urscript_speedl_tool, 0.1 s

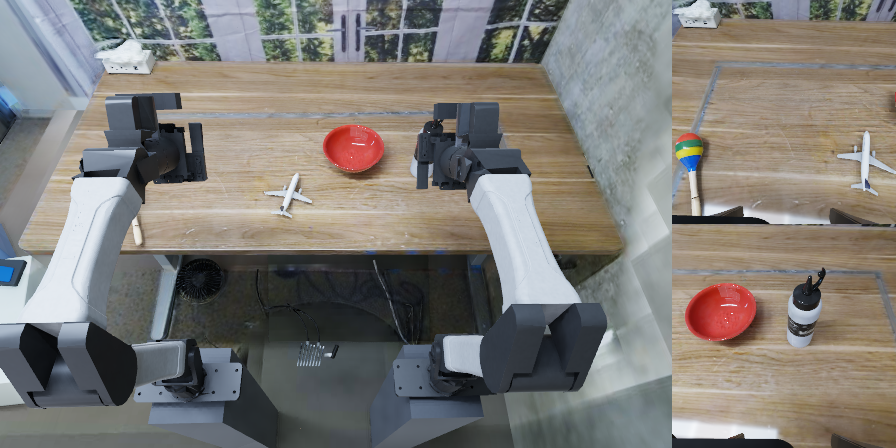R 216 617 506, -2 70 72, 100 0 3, 74. L -287 589 501, -3 64 77, 100 -1 4, 73. Camera 835, 1 84 54, 100 -1 0

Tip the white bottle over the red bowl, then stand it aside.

speedl(in_tool([-0.005, 0.022, 0.130, -0.06, 0.50, 0.04]), a=5) # right
rq_move(1) # right
speedl(in_tool([0.000, 0.000, 0.000, 0.00, 0.00, 0.00]), a=5) # left
rq_move(3) # left
